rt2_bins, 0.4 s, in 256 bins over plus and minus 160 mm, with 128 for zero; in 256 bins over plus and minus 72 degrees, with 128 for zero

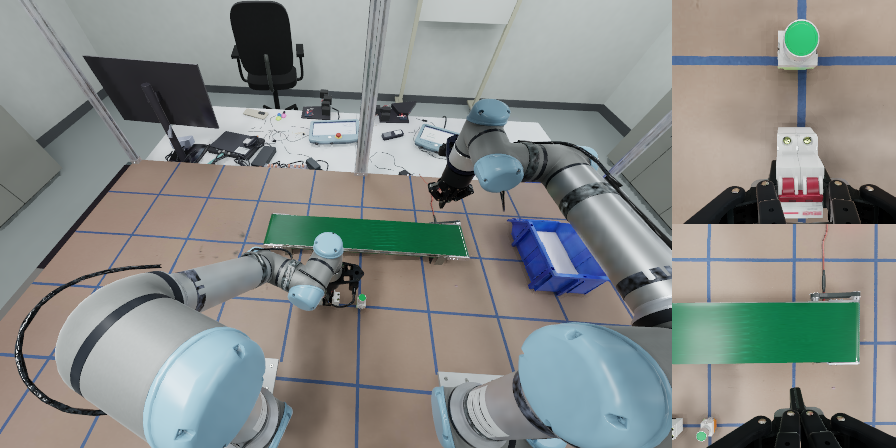R 518 -223 329, 10 -1 -100, 1 -100 1, 0. L 320 107 49, 0 0 -100, -100 0 0, 37. Camera -69 71 933, 62 3 -78, 7 -100 2

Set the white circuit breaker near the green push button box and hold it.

0 128 128 128 128 128 128 255 128 128 125 128 128 128 254
